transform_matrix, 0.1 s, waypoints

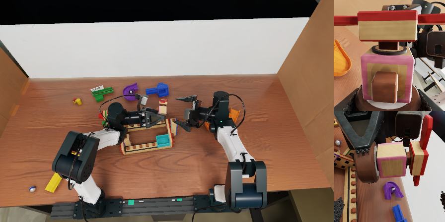R 324 -97 266, 33 93 -16, 65 -11 75, 98. L 309 -29 252, 2 -100 6, -74 3 67, 51. Camera -150 -30 964, 56 -2 -83, -4 -100 0
right matrix: -0.680 0.652 0.335 0.324 0.356 -0.106 0.929 -0.097 0.641 0.751 -0.160 0.266; gripper: 0.098
left matrix: 0.672 -0.740 0.017 0.309 0.056 0.027 -0.998 -0.029 0.738 0.672 0.059 0.252; gripper: 0.051

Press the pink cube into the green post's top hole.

right matrix: -0.674 0.675 0.300 0.320 0.324 -0.095 0.941 -0.090 0.664 0.732 -0.154 0.268
left matrix: 0.691 -0.723 0.022 0.315 0.047 0.015 -0.999 -0.028 0.722 0.691 0.044 0.240; gripper: 0.010
